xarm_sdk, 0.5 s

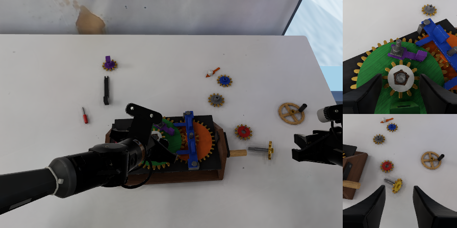R 239 -315 197, 65 13 -75, 20 -98 0, 39. L 277 34 109, 58 -27 -77, -42 -91 1, 55. Camera 2 4 683, 52 -3 -85, -2 -100 2
right.set_servo_cartesian([238.7, -314.6, 197.4, -179.8, -41.4, 11.4])
right.set_gripper_position(334)
left.set_servo_cartesian([277.4, 34.4, 109.2, 179.0, -39.6, -23.9])
left.set_gripper_position(466)

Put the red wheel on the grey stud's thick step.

right.set_servo_cartesian([238.5, -314.5, 197.3, -179.9, -41.3, 11.5])
right.set_gripper_position(337)
left.set_servo_cartesian([277.4, 35.2, 107.0, 179.0, -39.5, -23.4])
left.set_gripper_position(573)
